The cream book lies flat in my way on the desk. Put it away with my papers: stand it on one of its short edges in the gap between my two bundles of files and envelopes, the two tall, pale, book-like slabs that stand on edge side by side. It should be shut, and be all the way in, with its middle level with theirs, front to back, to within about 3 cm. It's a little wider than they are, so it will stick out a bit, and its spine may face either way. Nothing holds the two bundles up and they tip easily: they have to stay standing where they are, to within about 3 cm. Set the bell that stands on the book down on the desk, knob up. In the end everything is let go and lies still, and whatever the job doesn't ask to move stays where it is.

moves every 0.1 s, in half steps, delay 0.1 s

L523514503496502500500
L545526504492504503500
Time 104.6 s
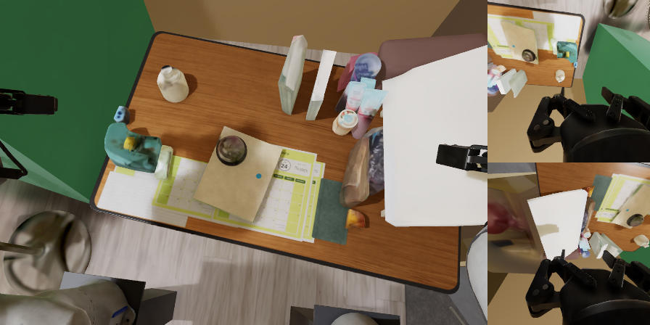C572 R588624292505590544401500510088e556576147 L414624314508589544401502513087e405575166

L582548510486508504491
L613564516482508504491
L634576524480510504488
L642582527478510505494
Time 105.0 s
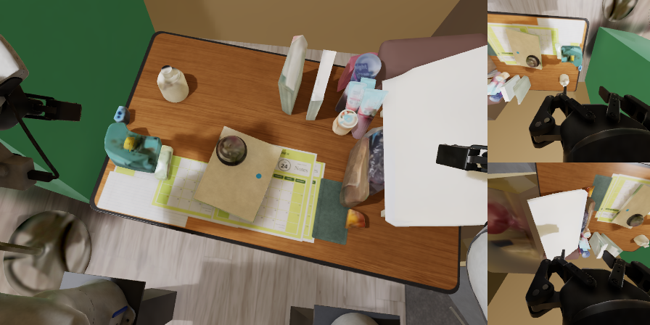C572 R588624292505590544401500510088e556576147 L426632314507592537402500519076e404570172

L647586530476510505489
L649584532474510505494
L651580534474508505490
L654580537474508505494
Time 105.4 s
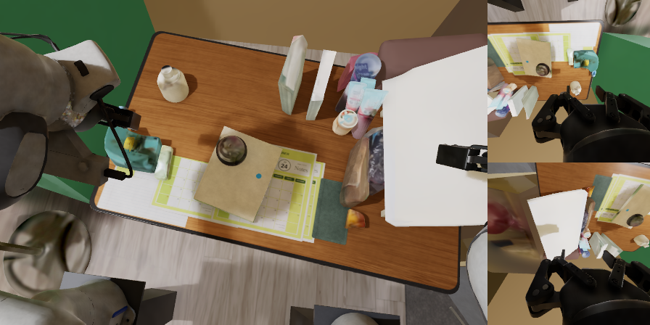C572 R588624292505590544401500510088e556576147 L447645316505596527403498525065e405560187

L656582539474510505488
L658584539472510503493
L660586539472510503488
L660586539472508503494
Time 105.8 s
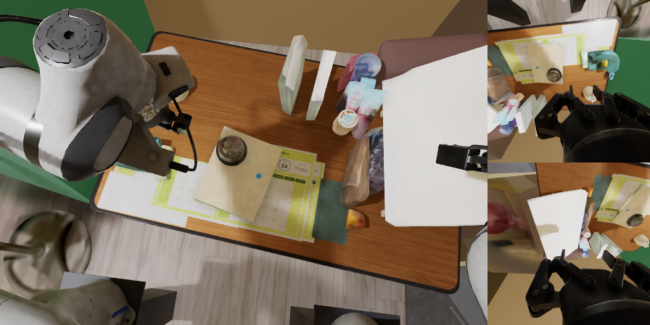C572 R588624292505590544401500510088e556576147 L467657318503599515405498532051e413551209

L656594539474508503491
L652602538476508505494
L619616536482506504495
L589626533488504503500
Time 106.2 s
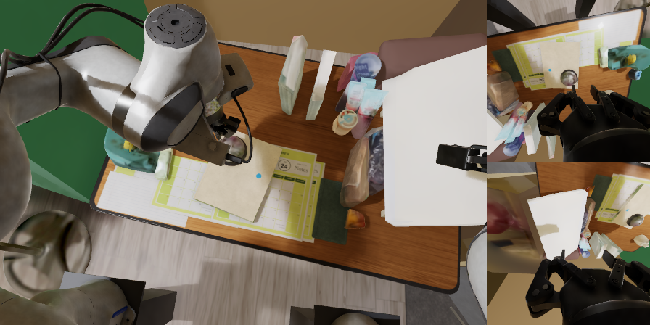C572 R588624292505590544401500510088e556576147 L487671320501600503407499538040e423550232

L554614528492500501500
L531594522
L519554520
L514522518
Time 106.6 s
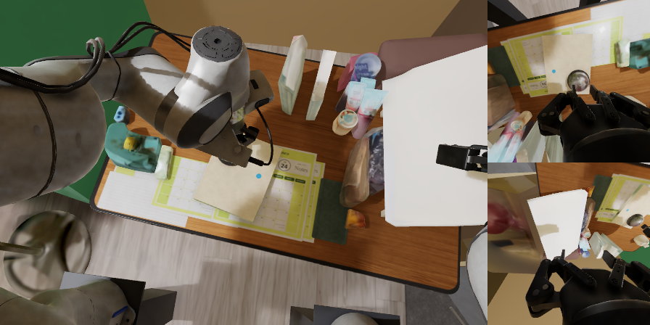C572 R588624292505590544401500510088e556576147 L492687321500600498408501539040e429553247

L510500519
L508492517
L506492515
L504494514
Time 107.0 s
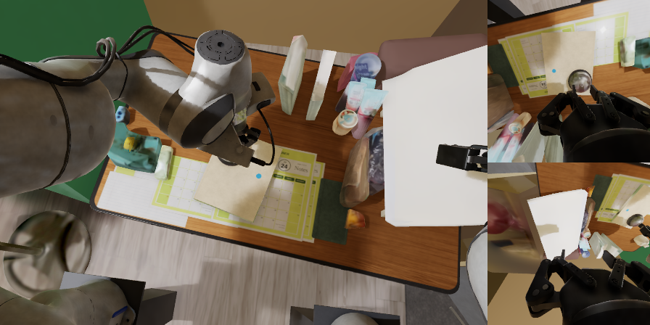C572 R588624292505590544401500510088e556576147 L493688322500600498408501538040e430554250

L503496510
L503498506
hold
hold
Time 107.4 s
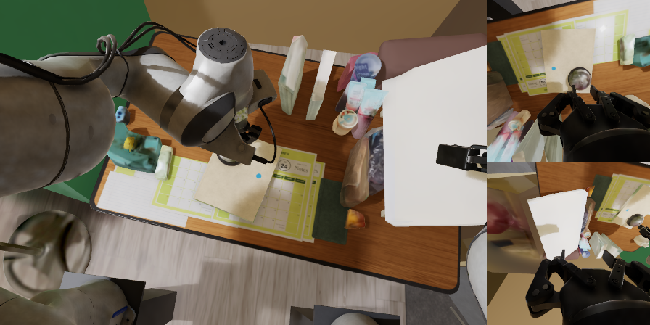C572 R588624292505590544401500510088e556576147 L493687323500600500407500538040e430554250

hold
hold
L500514500
L498526498
L496536499
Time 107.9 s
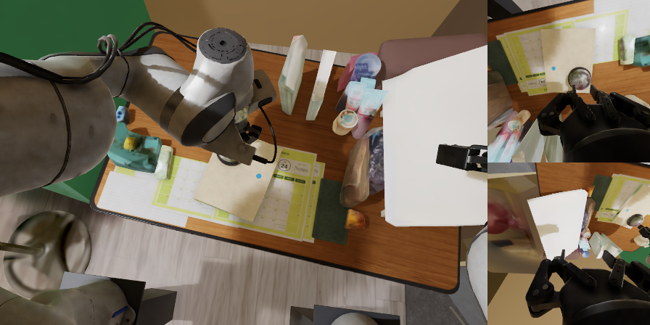C572 R588624292505590544401500510088e556576147 L494688323500600500407500538040e430554251

L494542497
L489542495
L489540493
L489528493
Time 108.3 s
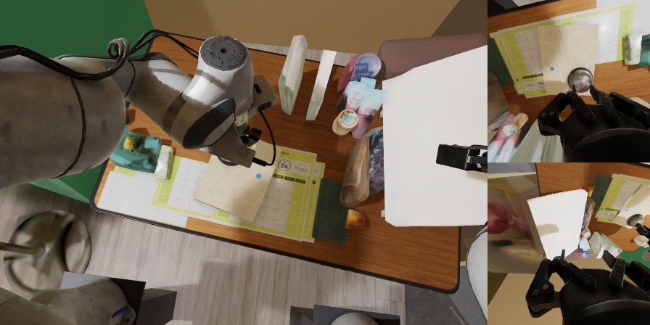C572 R588624292505590544401500510088e556576147 L493694324500600499407501538040e432556254

L491516493
L493506493
L493500493
L493498493502500502460
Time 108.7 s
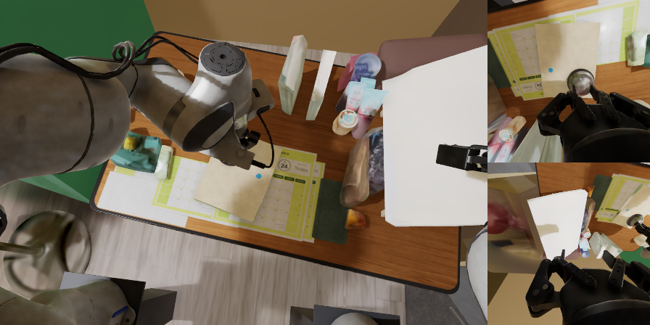C572 R588624292505590544401500510088e556576147 L493696323500600499407501538040e432557256

L493496495502500502460
L495496495502500500463
L495502493500500500473
L493504493498500500482
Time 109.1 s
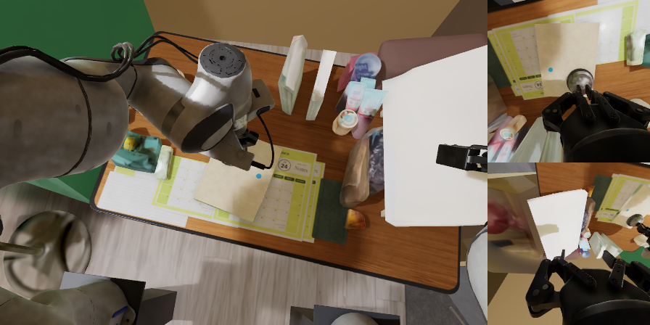C572 R588624292505590544401500510088e556576147 L493695324500600501407500538010e432556255

L493506495498500500490
L493506495498500500490
L493506495498500500490
L493506495
L495506495
L495506495
L495506495
L495496495
L495486495
L495478495
L495470495
L498470496
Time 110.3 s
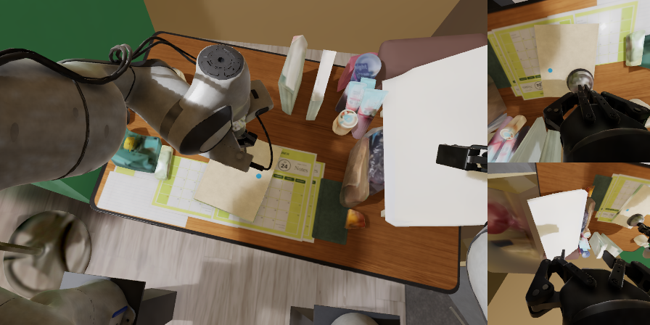C572 R588624292505590544401500510088e556576147 L492695323500600501407500538010e432556254

L502470500
L504470503
L506472503
L507474505
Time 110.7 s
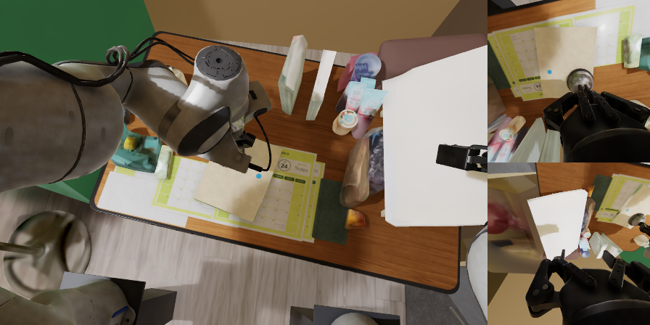C572 R588624292505590544401500510088e556576147 L491694322500600501407500537010e431555253

L507474505
L509476505
L509480505
L509488505
